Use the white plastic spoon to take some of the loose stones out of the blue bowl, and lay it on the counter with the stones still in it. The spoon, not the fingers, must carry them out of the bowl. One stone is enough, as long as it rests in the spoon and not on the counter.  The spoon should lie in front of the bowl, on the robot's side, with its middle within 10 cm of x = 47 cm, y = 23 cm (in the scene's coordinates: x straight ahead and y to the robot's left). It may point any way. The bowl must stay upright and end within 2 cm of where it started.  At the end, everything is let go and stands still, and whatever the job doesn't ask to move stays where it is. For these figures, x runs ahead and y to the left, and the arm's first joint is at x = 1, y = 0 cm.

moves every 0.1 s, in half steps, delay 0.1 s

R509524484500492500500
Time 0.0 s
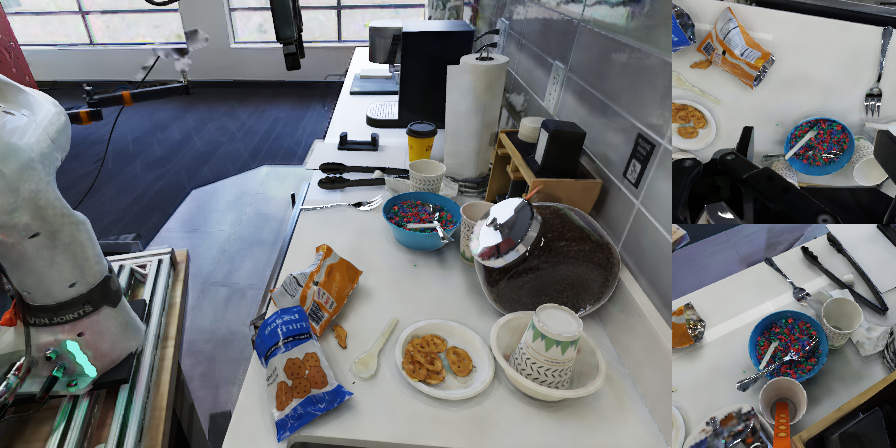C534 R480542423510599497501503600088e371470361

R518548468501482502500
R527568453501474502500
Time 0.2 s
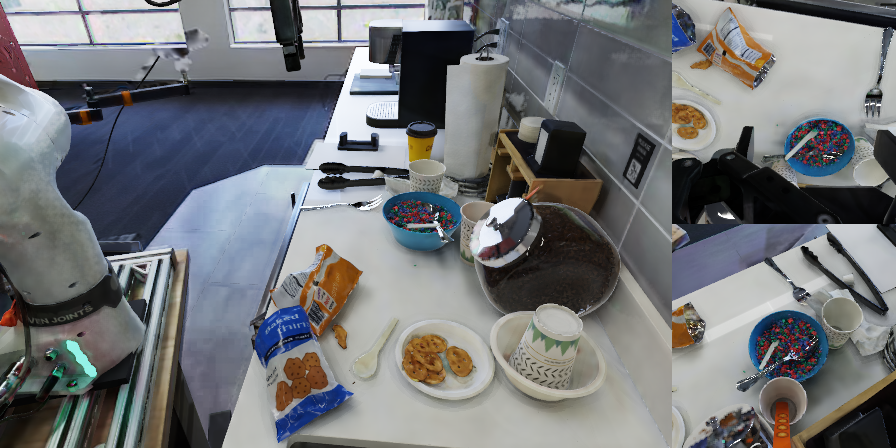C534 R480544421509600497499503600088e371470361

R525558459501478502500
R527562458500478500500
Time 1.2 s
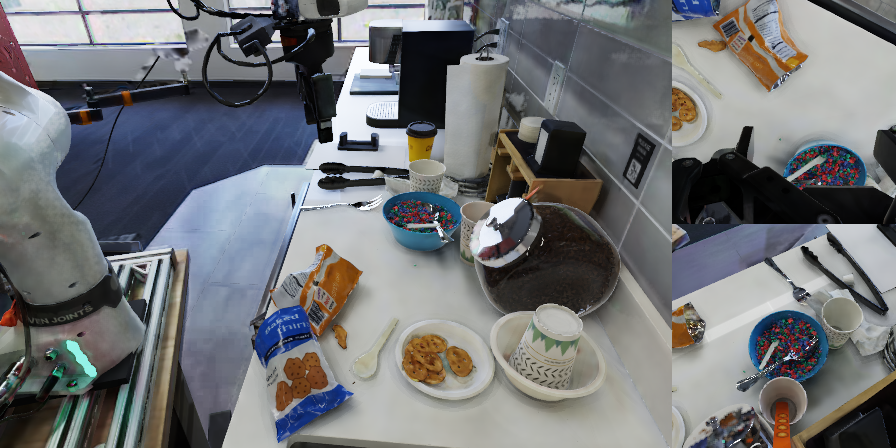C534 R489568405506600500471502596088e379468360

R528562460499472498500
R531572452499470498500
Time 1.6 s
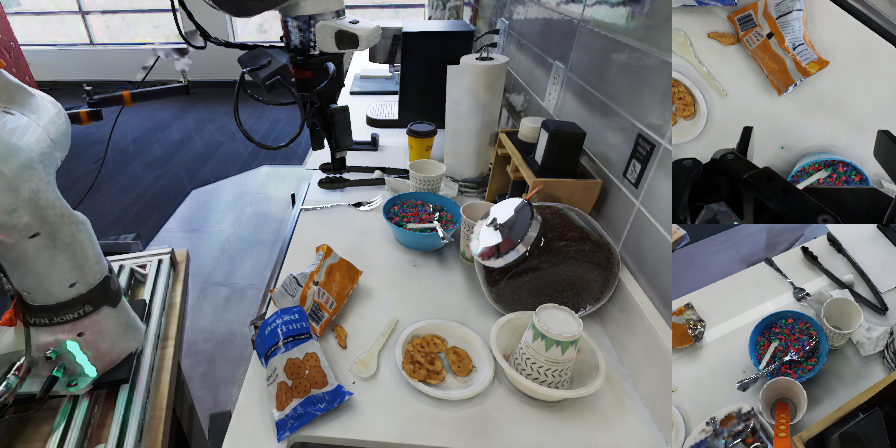C534 R492577399505600501460501591088e385467361

R529562457500474500500
R535570451500470500500
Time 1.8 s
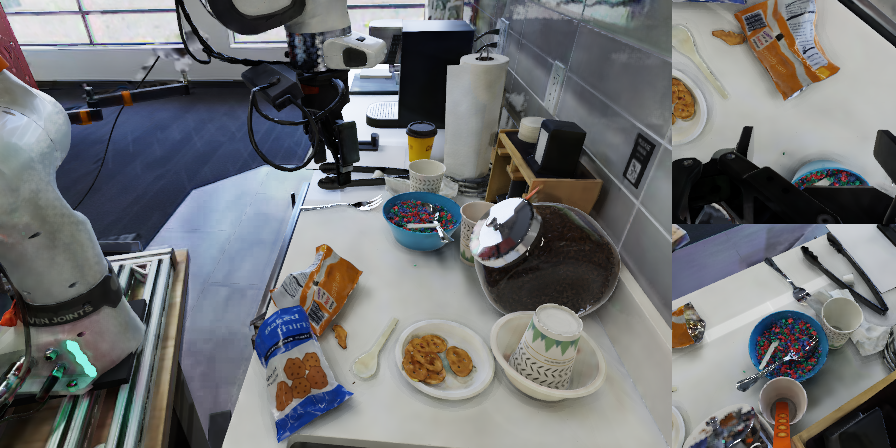C534 R494581397504600501455501589088e388466361

R530558459499476498500
R529562457499476498500
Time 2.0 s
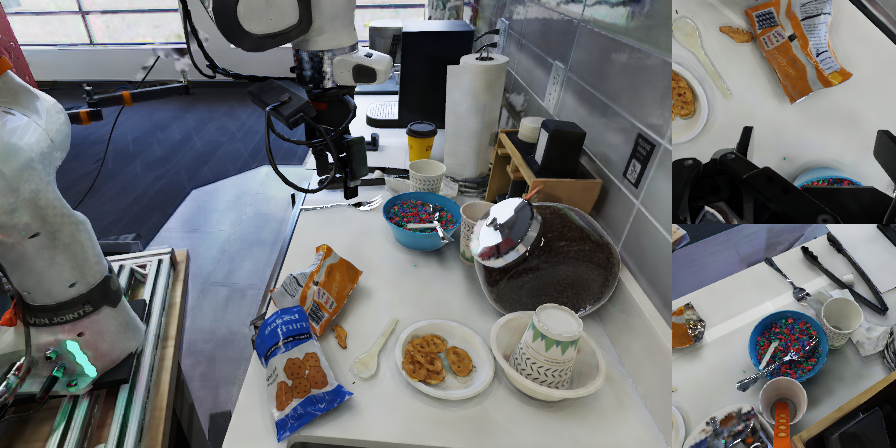C534 R496586393503600502449500586088e392466361

R530564455499474498500
R533572447499470498500
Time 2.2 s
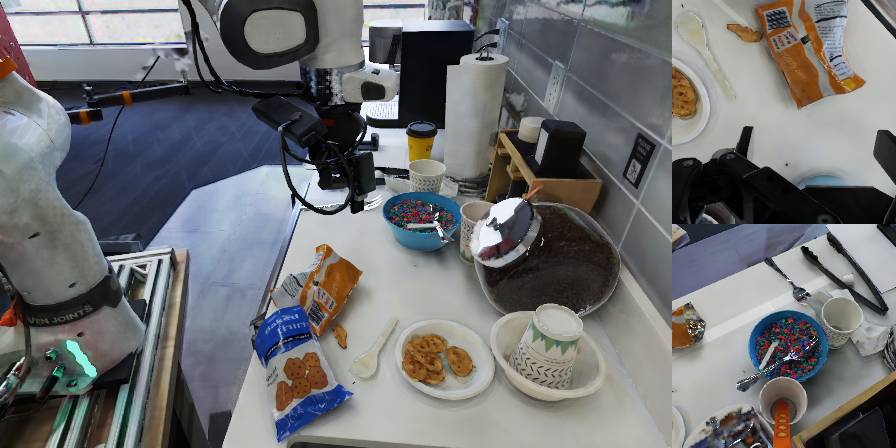C534 R497590391503600502445500583088e396466362

R528558455497476499500
R529562453497476499500
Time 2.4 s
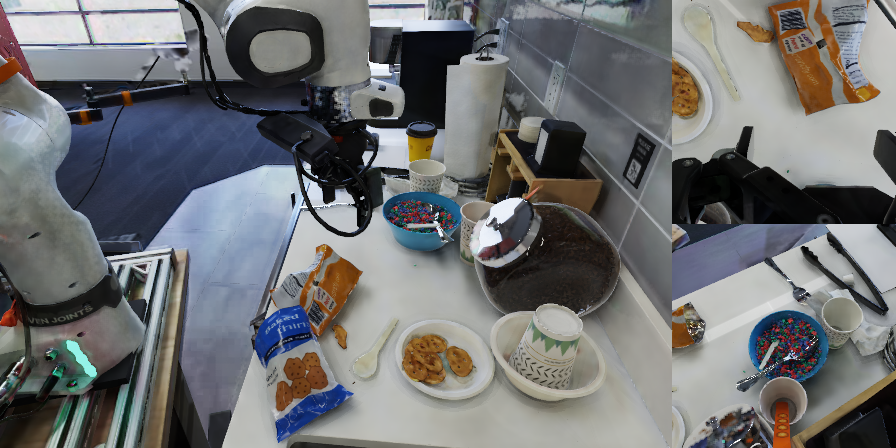C534 R499595387502600502439500580088e400466362

R532564454497474499500
R538570447497470499500
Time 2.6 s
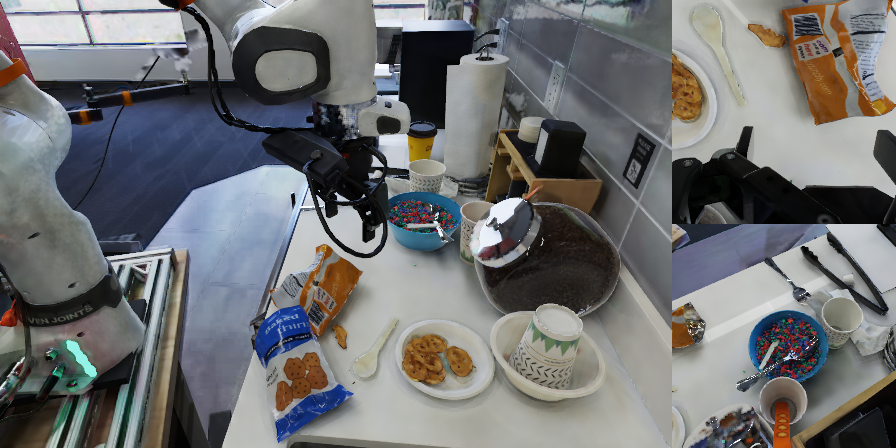C534 R500600385502600502435500576088e405466363

R533556456497476499500
R534558455497476499500
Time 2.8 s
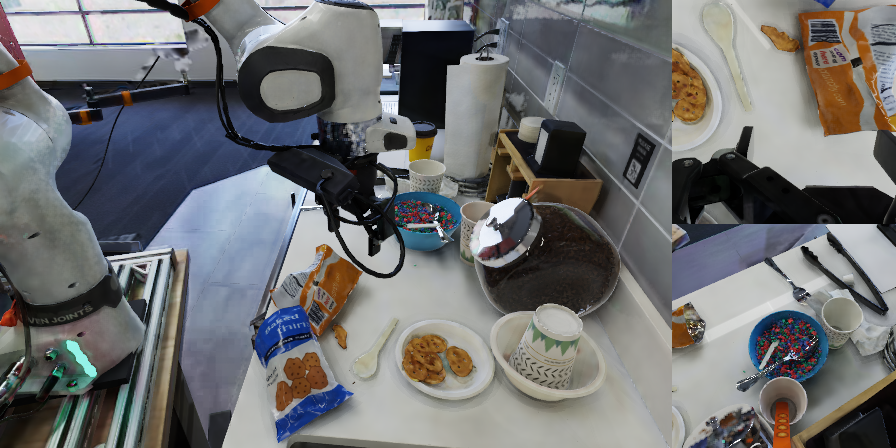C534 R501604382501600502431500573088e408466363

R539562456497474499500
R542566452499472498500
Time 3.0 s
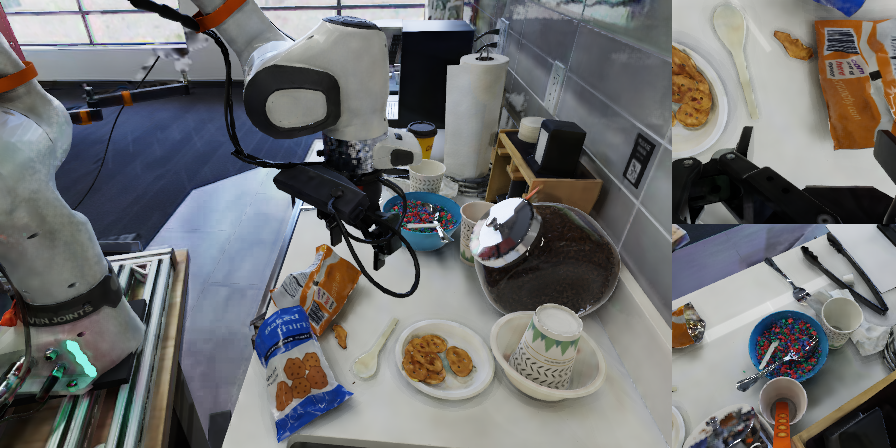C534 R502608379501600501428500569088e413467364

R538556458500478500500
R535552463500480500500
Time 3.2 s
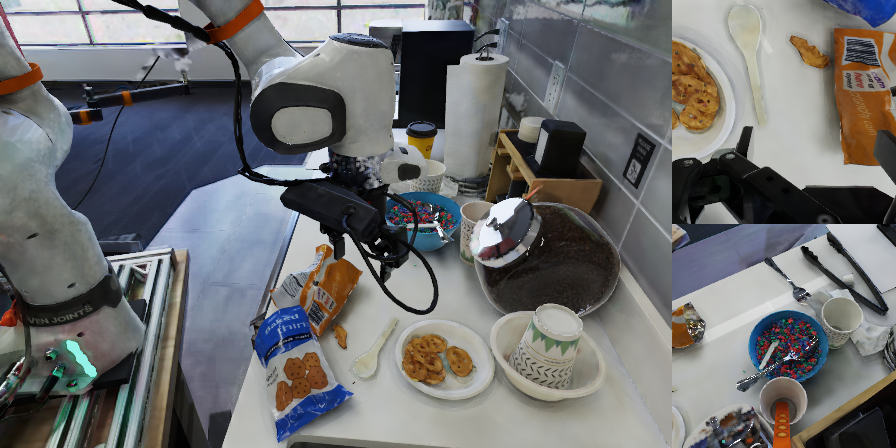C534 R504614375500600500422500563088e419469365

R533544468499482498500
R533538473501484497500
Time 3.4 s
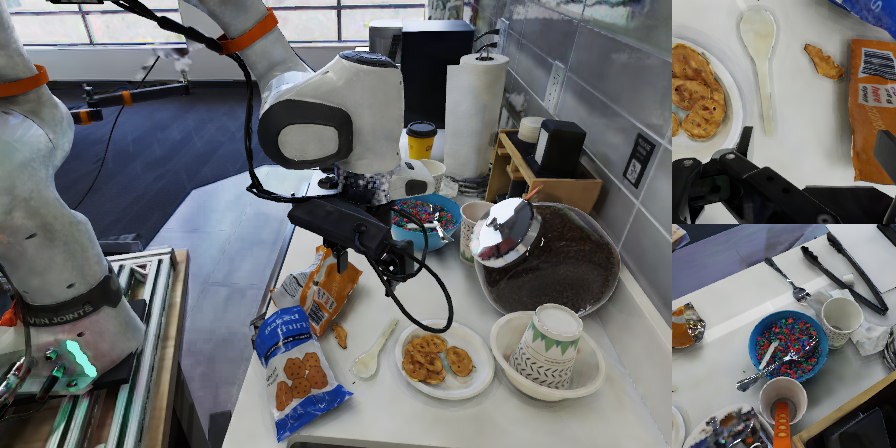C534 R506617373499600500420499559088e424470365

R530532476501486497500
R526526479501490497500
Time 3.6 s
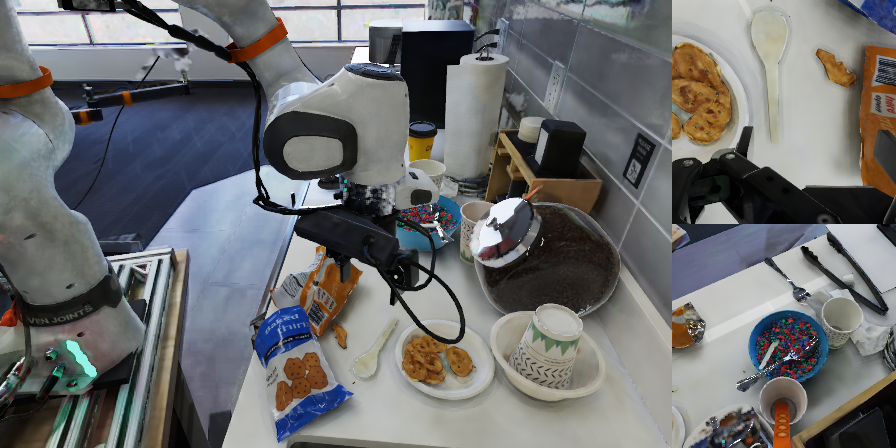C534 R507619371499600500418499557088e426471366

R523520483501490497500
R522518485501492497500
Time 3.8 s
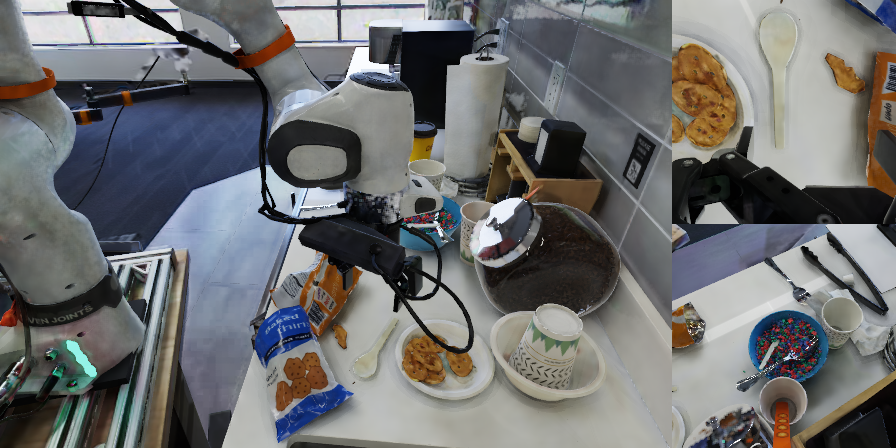C534 R508622370499600500417499555088e429472366

R520516486501492497500
R520514486500494496500
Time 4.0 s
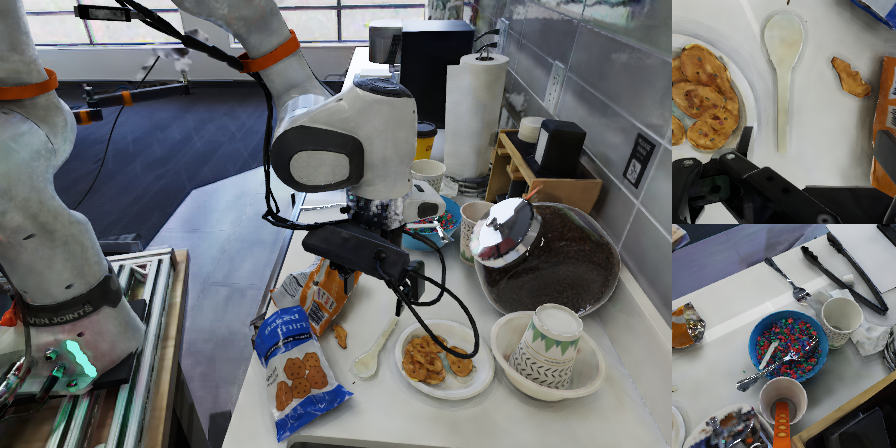C534 R508623369498600500415499553088e431473366

R520514486500494496500
R517510489500494496500
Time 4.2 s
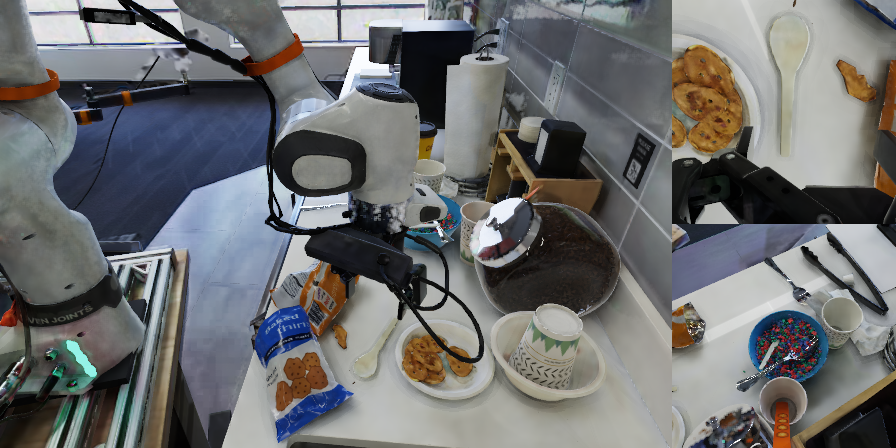C534 R509624368498600499415499552088e432473366

R516506492
R515502494
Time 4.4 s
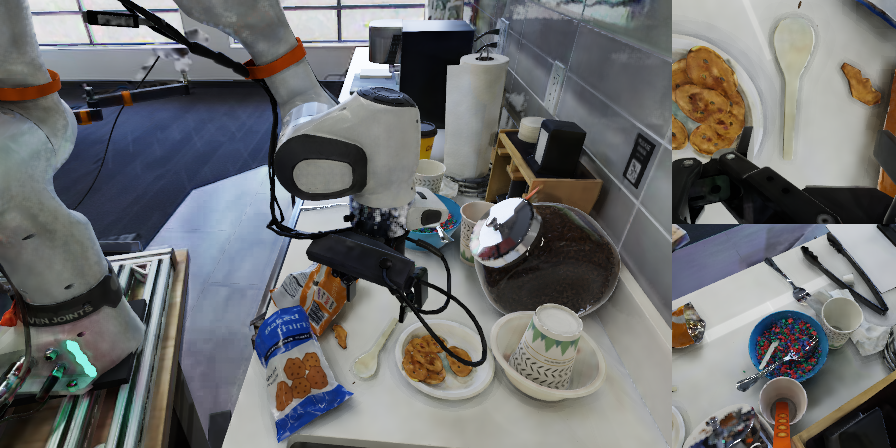C534 R509625368498600499414499551088e433474366

R513498495
R511498496
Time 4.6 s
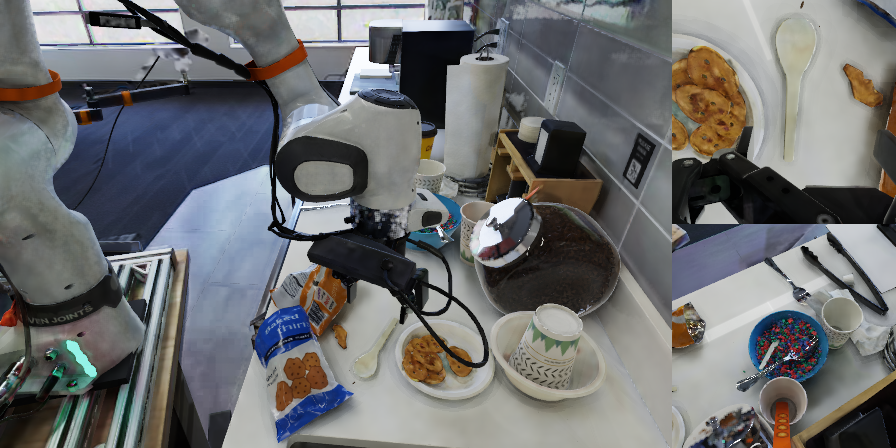C534 R509625368498600499414499551088e433474366

R511496496
R509498496
